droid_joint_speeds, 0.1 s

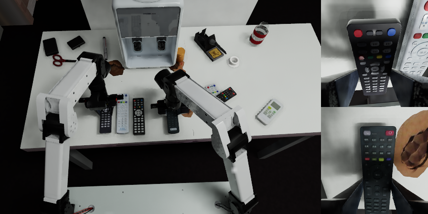R joints 30 129 103 -67 -1 29, 358 -85 32, -4 -1 -100, 3 -100 1, 45. L joints -11 140 118 -90 9 168, 366 188 32, -42 -9 -90, 2 -100 9, 47. Camera -3 -4 893, 41 -4 -91, -3 -100 3

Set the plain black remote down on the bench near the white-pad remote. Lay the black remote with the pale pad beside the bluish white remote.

[0.00, 0.00, 0.01, 0.00, 0.00, 0.00, 1.00, 0.00, 0.00, -0.01, -0.01, 0.00, 0.01, 1.00]
